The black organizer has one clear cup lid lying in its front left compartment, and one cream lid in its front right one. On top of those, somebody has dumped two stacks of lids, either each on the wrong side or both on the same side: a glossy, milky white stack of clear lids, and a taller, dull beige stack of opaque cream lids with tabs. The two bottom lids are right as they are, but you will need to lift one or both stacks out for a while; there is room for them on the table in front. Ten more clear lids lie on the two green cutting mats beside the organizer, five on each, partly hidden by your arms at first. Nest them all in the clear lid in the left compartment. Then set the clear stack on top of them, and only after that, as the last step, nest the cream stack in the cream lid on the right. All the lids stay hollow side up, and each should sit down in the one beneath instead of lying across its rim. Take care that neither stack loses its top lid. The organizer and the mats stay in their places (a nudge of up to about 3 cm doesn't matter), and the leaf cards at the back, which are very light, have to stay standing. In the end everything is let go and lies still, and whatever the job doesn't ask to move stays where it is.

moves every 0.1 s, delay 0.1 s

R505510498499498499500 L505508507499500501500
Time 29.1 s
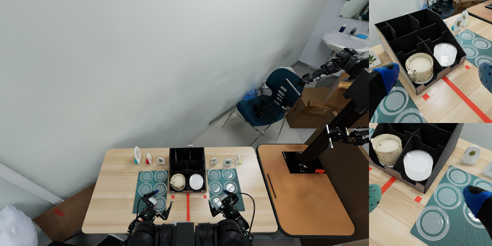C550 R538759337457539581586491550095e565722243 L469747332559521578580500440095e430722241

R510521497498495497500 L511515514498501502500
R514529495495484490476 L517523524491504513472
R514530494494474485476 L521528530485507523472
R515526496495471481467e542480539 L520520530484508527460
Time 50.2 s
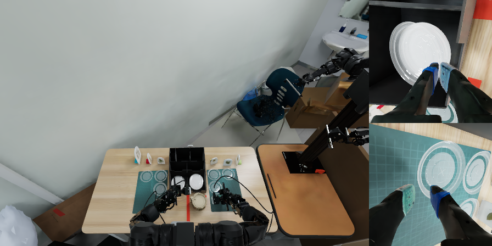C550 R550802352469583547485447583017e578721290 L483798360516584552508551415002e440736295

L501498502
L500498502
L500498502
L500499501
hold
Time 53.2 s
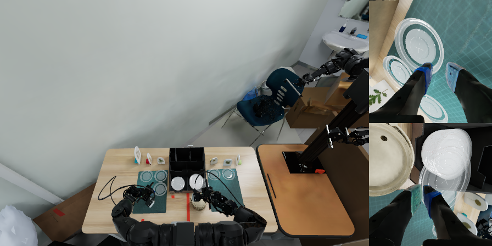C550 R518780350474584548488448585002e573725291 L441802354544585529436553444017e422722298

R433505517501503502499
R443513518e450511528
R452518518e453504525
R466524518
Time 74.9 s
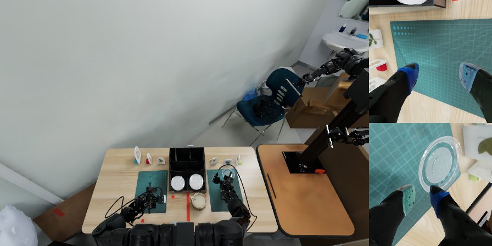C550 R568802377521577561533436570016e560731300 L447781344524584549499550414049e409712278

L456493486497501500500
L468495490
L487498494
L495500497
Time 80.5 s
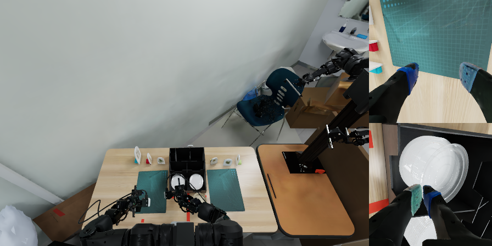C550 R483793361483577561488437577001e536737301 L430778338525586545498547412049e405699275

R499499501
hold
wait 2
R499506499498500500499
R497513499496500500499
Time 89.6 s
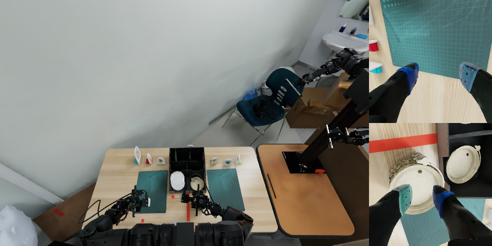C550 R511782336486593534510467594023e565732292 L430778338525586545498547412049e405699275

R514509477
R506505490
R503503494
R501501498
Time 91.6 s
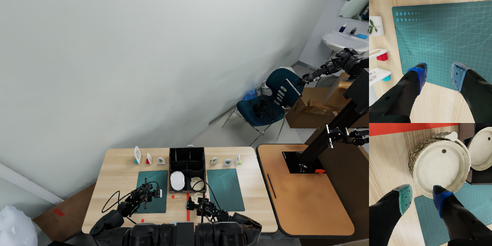C550 R516784328486594532511470595023e571729286 L449775352517587546502546411018e413715285

L556491538501494504482e541528549
L554496537500494504495e545516551
L553498539501495504500
L544508533500496503500
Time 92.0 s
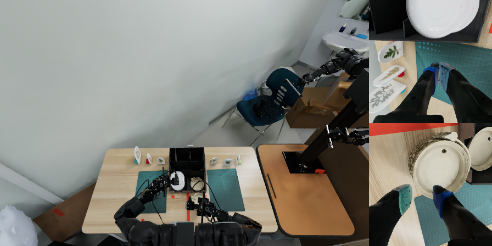C550 R516784328486594532511470595023e571729286 L469773365510588547507547412000e427725300

L536516527
L516520515e521495518
L504521506e507494510
L497518503
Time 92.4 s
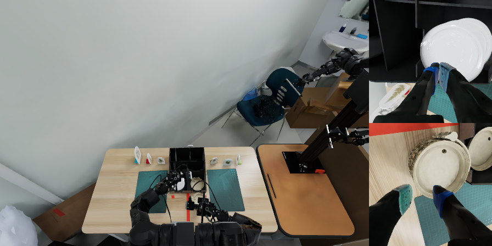C550 R516784328486594532511470595023e571729286 L482779374508588547508546412000e441726310

L497516501
L501508501
L500503500
hold
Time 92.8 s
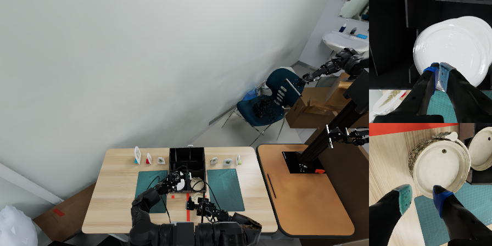C550 R516784328486594532511470595023e571729286 L481784374507588547508546412000e442726311

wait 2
L501502502
L501505503
L500507503
L499507503
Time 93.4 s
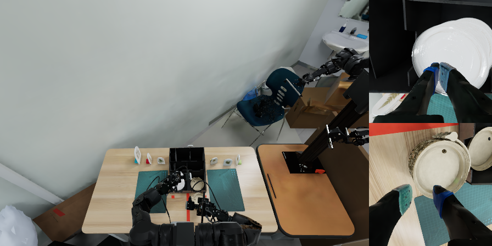C550 R516784328486594532511470595023e571729286 L482785375507588547508546412000e443726311

L500505503
L499504501
L499504499
L498503498
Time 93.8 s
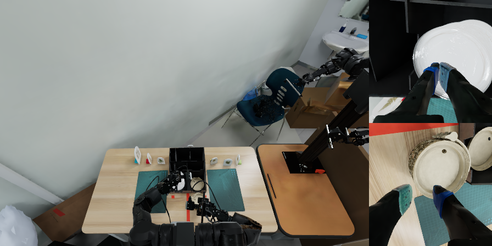C550 R516784328486594532511470595023e571729286 L482786376507588548508547412000e444726312

L498503497
L499503496
L500503495
L500503494
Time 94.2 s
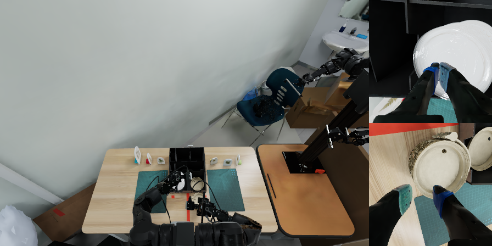C550 R516784328486594532511470595023e571729286 L482786376507587548508548412000e444726312

L499504494
L499504494
L499504494
L499504493
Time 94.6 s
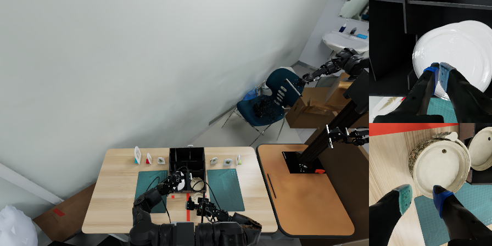C550 R516784328486594532511470595023e571729286 L483786376507587549508548413000e444727311

L499505494
L499505495
L498505496
L499505496
L500500500500500500500
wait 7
L500500499
L500500498
L500501497
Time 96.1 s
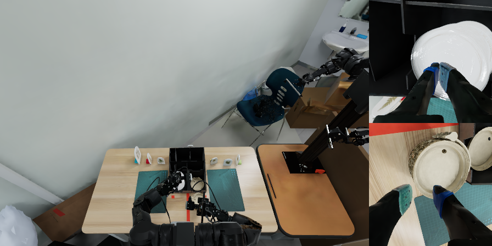C550 R516784328486594532511470595023e571729286 L483786375507587549508548413000e443727311

L500501496
L499502496
L499502496
L499502497
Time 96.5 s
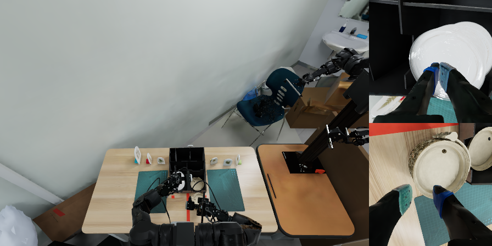C550 R516784328486594532511470595023e571729286 L483786374508587549509549413000e443727310

L499502497
L498502497
L498502498
L498502498
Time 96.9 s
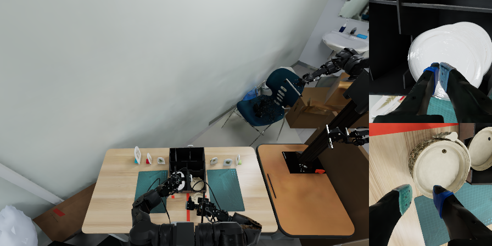C550 R516784328486594532511470595023e571729286 L483786373508587550508549413000e443727310

L498502498
L500500500
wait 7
L500497499
L499494498
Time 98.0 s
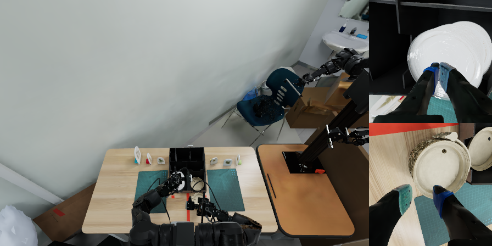C550 R516784328486594532511470595023e571729286 L483786373507587549508548413000e443727310

L500494496499501499500
L500494495498501498500
L499495492494501499500
L498495490492502499500
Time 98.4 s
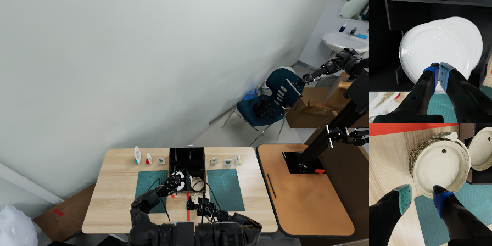C550 R516784328486594532511470595023e571729286 L482786370507590543507543410000e441727310

L499495493494502499500
L498494497497501500500e494491506
L501494501e496492506
L500493507
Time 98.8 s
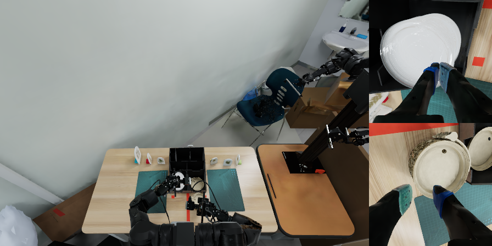C550 R516784328486594532511470595023e571729286 L481787364508594532505532405000e439726310

L502494507503500499500
L502494507503500498500
L502494506503499499500
L502494506503499499500
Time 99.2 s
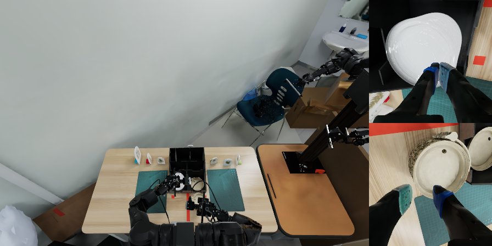C550 R516784328486594532511470595023e571729286 L481786365508594532505532405000e439725311

L503495505
L502497503
L501498502
hold
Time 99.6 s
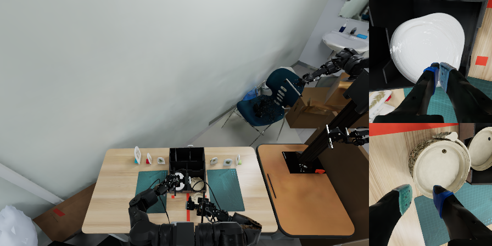C550 R516784328486594532511470595023e571729286 L481785366509594534505534406000e439725311

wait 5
R497516499 L500494500
R495532498 L500487501
R497533494 L496481500
R500524495 L493478496
R501511499500500499486 L474481485501502499514
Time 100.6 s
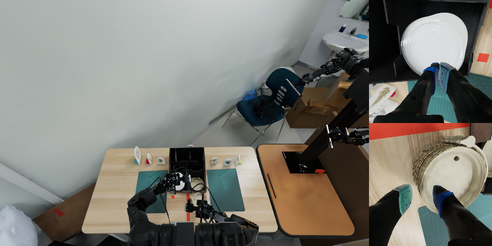C550 R515794328486594532511469594023e569731285 L480779366509593535506535406000e435723310

R500504499500500499486 L458484476503504497507e449481475
R500502499499500500482 L443496467504505497509e441474460
R500503498499500500488 L441502464505506495500
R501503498499500499492 L440509461505507495506
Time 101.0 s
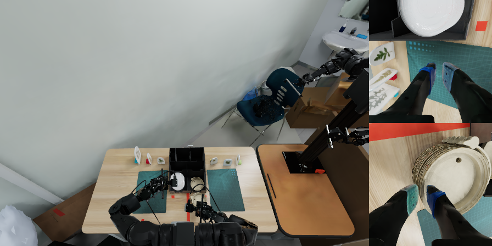C550 R515795329486593534512468594009e568732285 L463773358516590541503541409010e418715299

R502503498499500499492 L439511462504506495500
R501491498499500500492 L443512464501504497500
R501479498 L445512467500502499500
R495462508 L459509476
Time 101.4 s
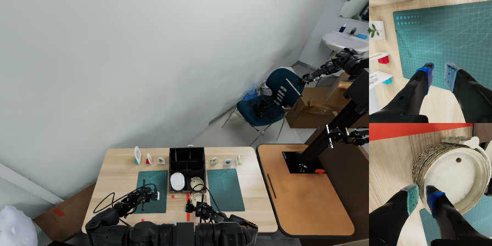C550 R515794327486594532512470595008e568732286 L440776345526585546499548412014e406702282

R491452517 L470508481
R492457538503499501492 L486504491
R495467552503499501492 L494504494
R502483560504501500492 L497502497
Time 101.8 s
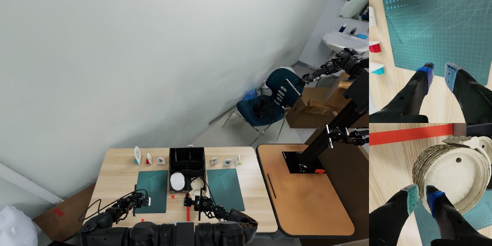C550 R512779334485595529510473596008e567730291 L431777339526585546498548412014e404696278

R505495560503501500492 L498502497
R504505548 L498502497
R504508540 L498503497
R503513524e496491517 L498502498
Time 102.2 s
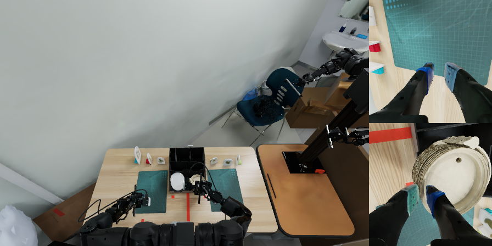C550 R513779354485594531511471595008e562729301 L431778339526585546498548412014e404696278

R502515514e499491513 L499501499
R502509506
R503501505
R499496504
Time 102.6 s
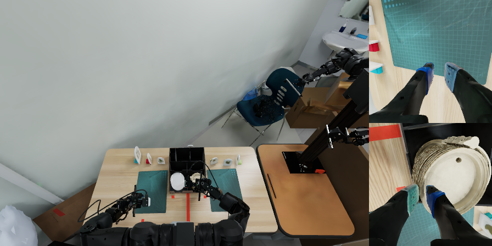C550 R514784358486594530511471595008e561727305 L430778339526585545498547412014e404696277

R499496504
R499497503
R499497503
R499498502
R499499502
